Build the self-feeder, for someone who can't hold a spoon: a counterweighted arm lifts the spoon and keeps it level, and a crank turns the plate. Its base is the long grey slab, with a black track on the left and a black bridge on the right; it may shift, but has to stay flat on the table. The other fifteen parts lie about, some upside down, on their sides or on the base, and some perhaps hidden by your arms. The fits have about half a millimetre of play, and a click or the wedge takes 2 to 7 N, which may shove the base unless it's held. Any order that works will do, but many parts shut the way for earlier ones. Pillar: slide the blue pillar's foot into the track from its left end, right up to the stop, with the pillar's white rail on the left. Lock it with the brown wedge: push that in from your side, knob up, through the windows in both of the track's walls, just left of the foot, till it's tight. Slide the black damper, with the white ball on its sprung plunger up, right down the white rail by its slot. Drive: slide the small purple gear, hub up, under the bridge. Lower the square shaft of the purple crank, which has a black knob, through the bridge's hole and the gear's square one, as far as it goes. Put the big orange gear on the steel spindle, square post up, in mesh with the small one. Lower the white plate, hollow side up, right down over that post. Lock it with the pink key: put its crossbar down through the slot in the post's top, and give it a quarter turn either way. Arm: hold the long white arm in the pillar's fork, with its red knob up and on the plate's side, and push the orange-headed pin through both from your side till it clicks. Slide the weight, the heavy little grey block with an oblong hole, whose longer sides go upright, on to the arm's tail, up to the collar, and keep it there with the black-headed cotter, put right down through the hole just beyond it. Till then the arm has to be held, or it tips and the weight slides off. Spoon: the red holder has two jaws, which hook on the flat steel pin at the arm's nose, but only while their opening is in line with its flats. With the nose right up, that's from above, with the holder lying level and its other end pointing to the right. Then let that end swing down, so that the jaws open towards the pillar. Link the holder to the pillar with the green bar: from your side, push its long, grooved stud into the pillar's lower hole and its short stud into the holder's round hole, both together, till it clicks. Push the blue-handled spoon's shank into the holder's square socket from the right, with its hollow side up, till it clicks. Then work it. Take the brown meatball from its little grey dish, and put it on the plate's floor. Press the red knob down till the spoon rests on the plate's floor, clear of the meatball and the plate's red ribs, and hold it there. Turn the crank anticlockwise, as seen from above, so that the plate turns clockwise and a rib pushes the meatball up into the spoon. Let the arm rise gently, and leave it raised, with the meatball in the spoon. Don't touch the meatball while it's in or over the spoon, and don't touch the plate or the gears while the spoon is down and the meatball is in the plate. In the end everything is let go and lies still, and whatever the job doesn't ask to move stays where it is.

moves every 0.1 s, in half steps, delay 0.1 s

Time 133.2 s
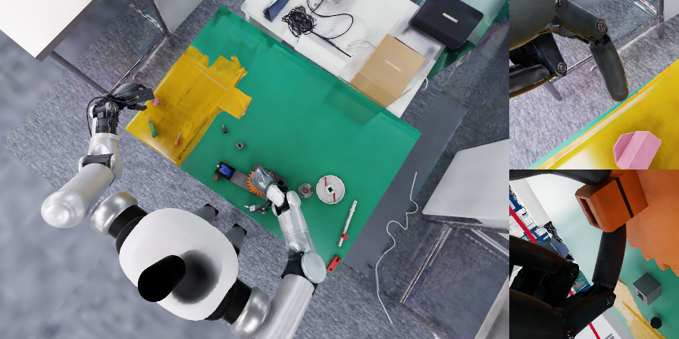C583 R509765272519590539418493557021e540700194 L377760363538592500481507402055e365713278

R506500505
R505498504
R502500503
R501504502
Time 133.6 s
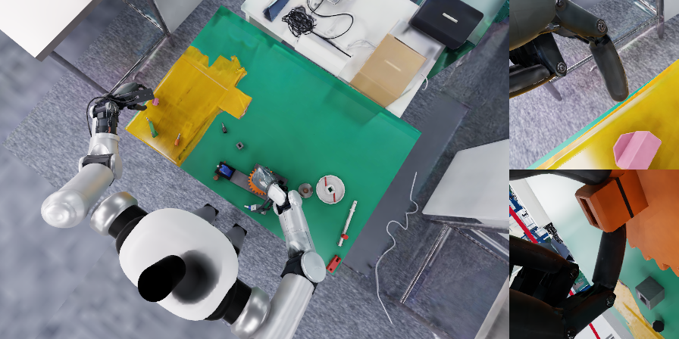C583 R510765272519590539418493557021e540700195 L377760363538592500481507402055e365713278

hold
hold
hold
hold
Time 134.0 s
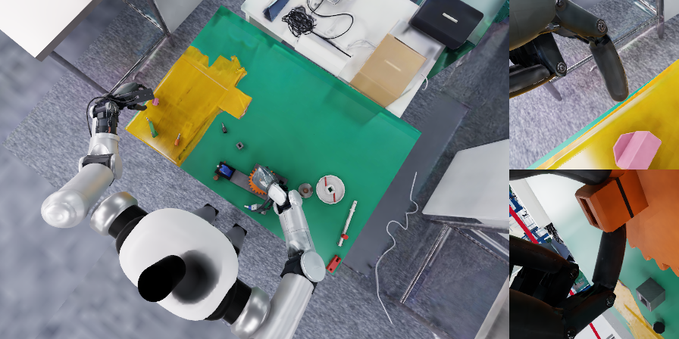C583 R510766273519590539419493558021e540700195 L377760363538592500481507402055e365713278

R497504500
R497508500
R498506501
R500506500
R500506500
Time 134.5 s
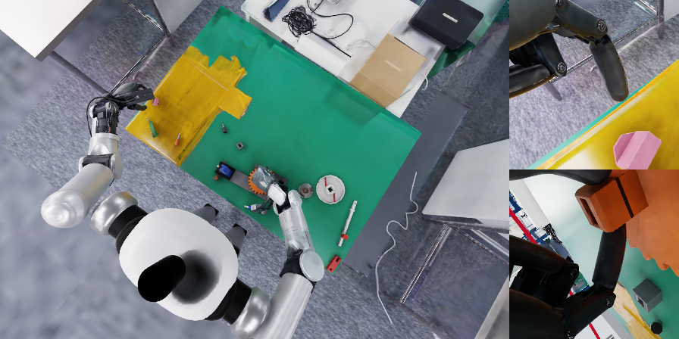C583 R510767273519590539419492558021e539700195 L377760363538592500481507402055e365713278

R500508500
R500508500
R499508498
R499506498
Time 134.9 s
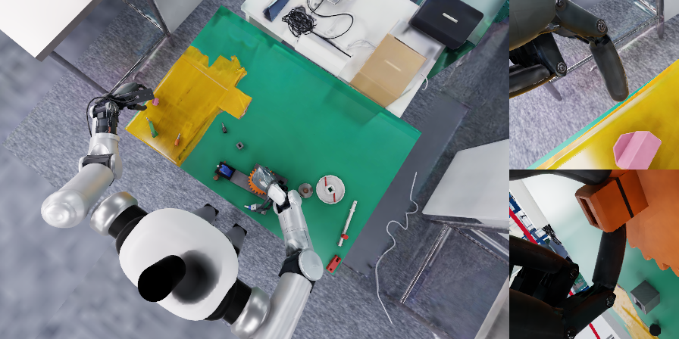C583 R510768273519590539419492558021e538701196 L377760363538592500481507402055e365713278

R499508498
R499510498
R499508498
R499508498
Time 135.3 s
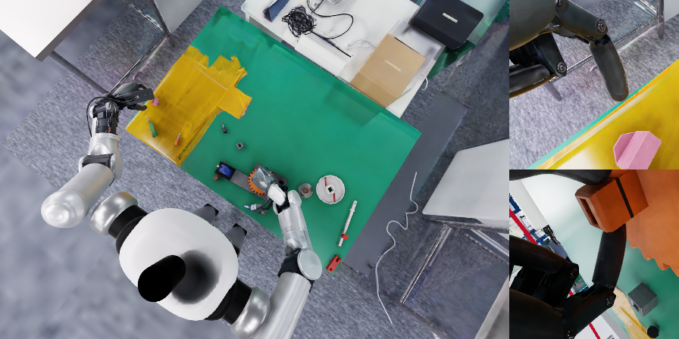C583 R510769273519590539419492558021e537701196 L377760363538592500481507402055e365713278

R499510498
R499508498
R499504498
hold
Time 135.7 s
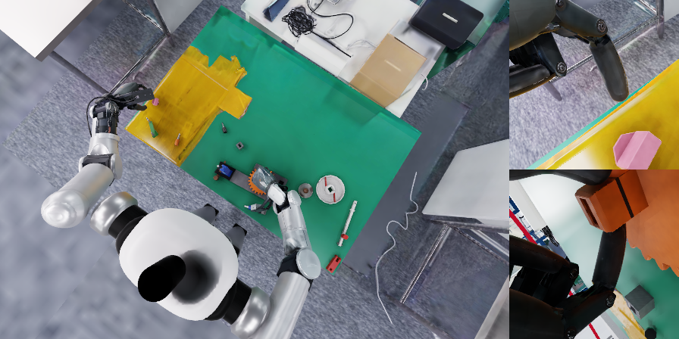C583 R510770273519590539419492558021e537701196 L377760363538592500481507402055e365713278

hold
hold
R500502500500500500522
R500502500500500500522
R500502500499500498514
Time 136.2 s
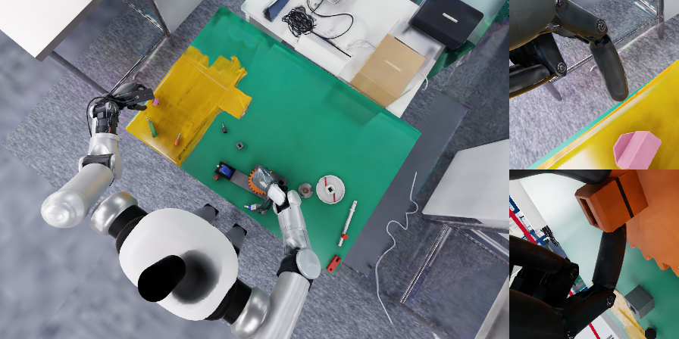C583 R510770273519590539419492558027e537701196 L377760363538592500481507402055e365713278

R501498502502500499505
hold
hold
hold
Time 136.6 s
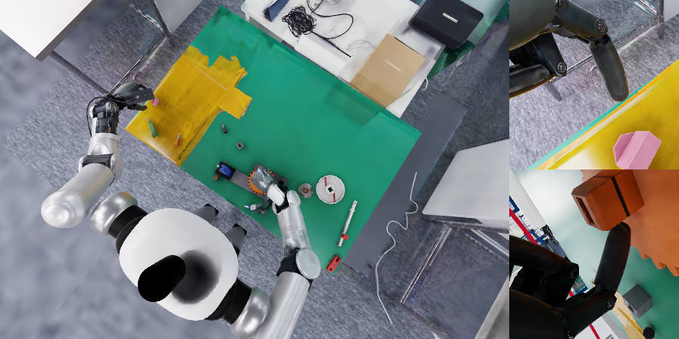C583 R509771272519590539419492557035e537701196 L377760363538592500481507402055e365713278

R503488500
R503476500
R501476502
R500474500500500500529
R500472500498500501529
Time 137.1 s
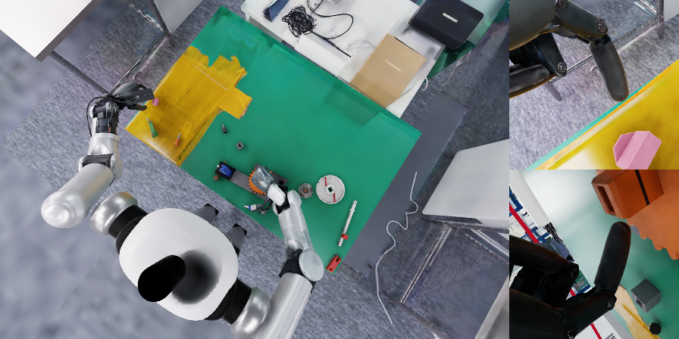C583 R510767272520590539418493557041e539701195 L377760363538592500481507402055e365713278

R501474502500500500516
R501486502
R502496499
hold
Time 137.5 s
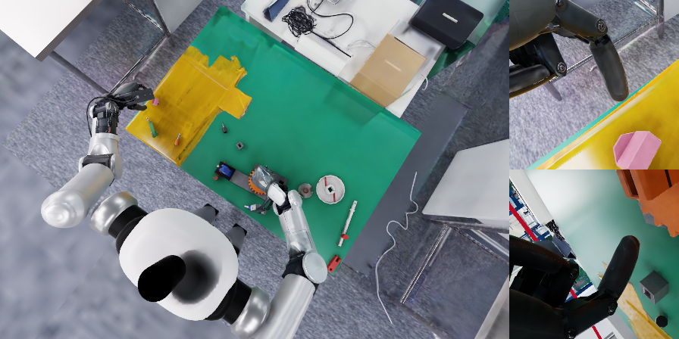C583 R509763272519590539418493557060e541699194 L377760363538592500481507402055e365713278

hold
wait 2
R502496506501504502500e500502500
R507488520505514506500e496504498
R518478537510528513500e494508495
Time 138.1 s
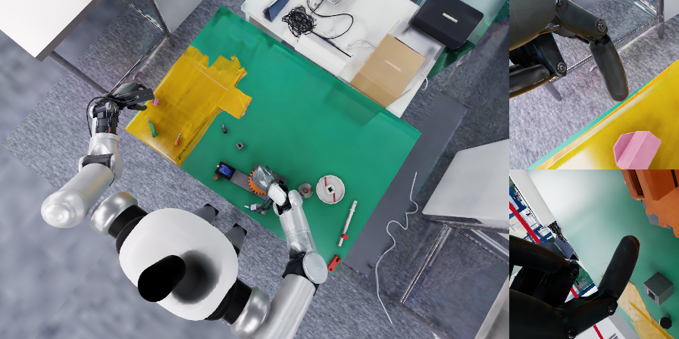C583 R510762274520590540420491559061e541700194 L377760363538592500481507402055e365713278

R531468550513542520500e491512492
R550462555515554523500e491516489
R571462554518564527500e489520486
R594466547515572529500e487522483
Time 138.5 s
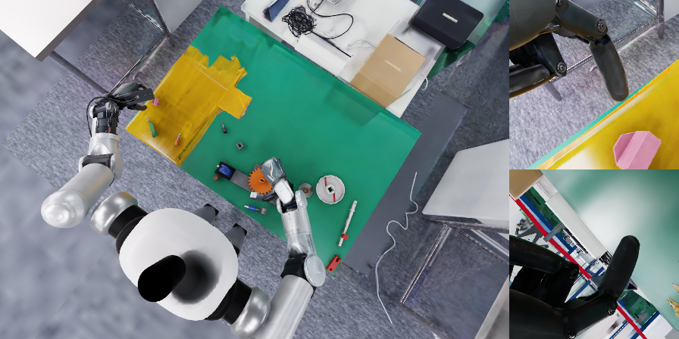C583 R519755284521588543446474580061e540702192 L377760363538592500481507402055e365713278

R614474531512578531500e485522481
R630484511512582531500e484522479
R643502486507584532500e485524477
R646518461502584532500e485522477
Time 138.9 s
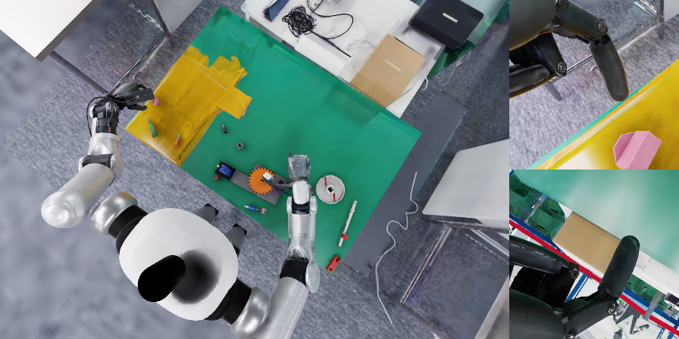C583 R544750289526589537504460592061e537706189 L377760363538592500481507402055e365713278

R638532440498582530500e486522475
R624544422495576529500e486520475
R606550411494568528500e486518478
R586550411493560523500e487516480
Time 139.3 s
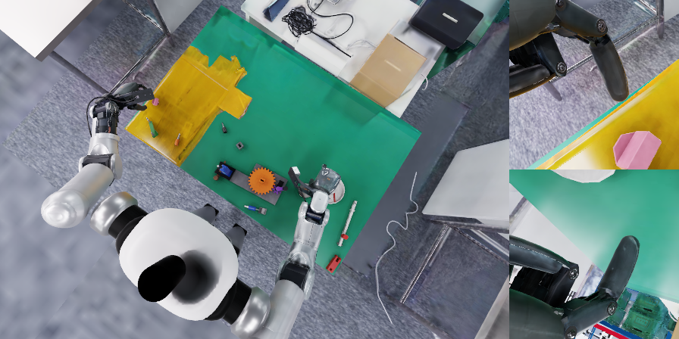C583 R572756277524595521560468573061e535710184 L377760363538592500481507402055e365713278

R562548420493550520500e489512483
R540538437494536515500e493510488
R521524461495520509500e494506492
R506510485498508504500e496502498
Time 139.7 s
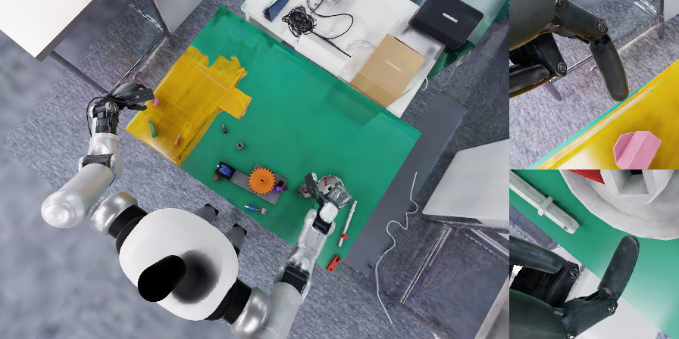C583 R584764262517598510583480552061e533713181 L377760363538592500481507402055e365713278

hold
hold
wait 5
R504512502
R508522504
